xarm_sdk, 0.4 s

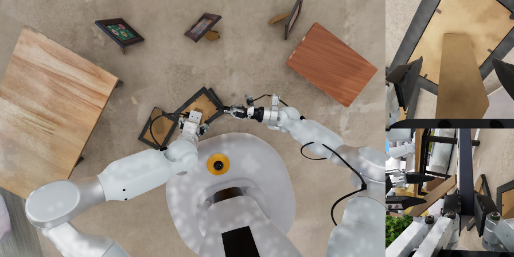R 314 -73 160, 42 90 -13, 16 -21 -97, 13. L 311 29 201, 18 -20 -96, -55 -83 8, 77. Camera 467 -19 1162, -20 8 -98, -31 -95 -1
right.set_servo_cartesian([314.4, -73.2, 159.6, -97.4, -13.1, -23.1])
right.set_gripper_position(119)
left.set_servo_cartesian([311.0, 29.0, 200.8, 175.5, -15.1, -32.1])
left.set_gripper_position(681)

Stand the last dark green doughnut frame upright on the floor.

right.set_servo_cartesian([367.4, -58.4, 176.2, -107.9, -27.4, -16.8])
right.set_gripper_position(0)
left.set_servo_cartesian([300.7, 28.4, 227.7, 175.4, -16.3, -39.1])
left.set_gripper_position(690)
